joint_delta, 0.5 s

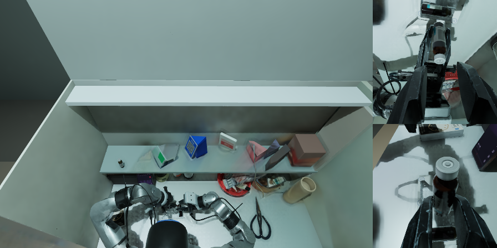R joints -33 -48 26 -20 38 28 57, 229 -8 83, -4 91 -41, 100 4 -2, 17. L joints -120 60 -77 -16 65 -71 4, 226 10 153, 12 -45 -88, 96 27 0, 27. Camera -44 -37 990, 65 -1 -76, -1 -100 1

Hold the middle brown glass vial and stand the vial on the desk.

R501500500500500500500485 L504479487507486516472501
